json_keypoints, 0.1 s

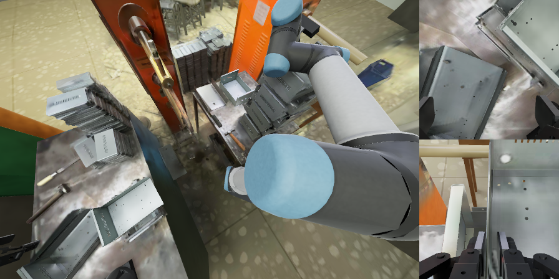R 414 -800 402, -5 -65 -75, -100 8 0, 11. L 328 410 326, 0 -2 -100, -66 -75 1, 85. Camera 151 -182 792, 31 -20 -93, -53 -85 0
{"right": {"points": [419.7, -721.3, 492.9, 429.1, -801.1, 402.5, 398.1, -798.5, 402.3]}, "left": {"points": [327.4, 412.2, 445.6, 293.1, 371.0, 326.1, 362.7, 449.5, 325.2]}}

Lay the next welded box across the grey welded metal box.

{"right": {"points": [419.5, -721.6, 490.7, 428.7, -801.3, 400.1, 398.1, -798.8, 400.0]}, "left": {"points": [327.4, 412.2, 445.6, 293.0, 371.0, 326.1, 362.7, 449.5, 325.1]}}
